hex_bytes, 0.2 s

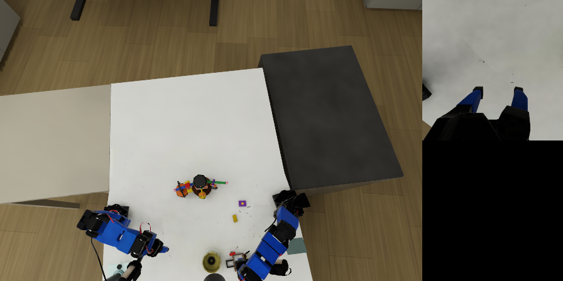R 85 821 -141, -5 100 -5, 16 -4 -99, 22. L -186 801 -75, 3 100 -2, 86 -4 -51, 45. Camera 894, -1 94 33, 100 1 0

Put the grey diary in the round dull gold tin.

800802800800800800CC3800800800800800800998
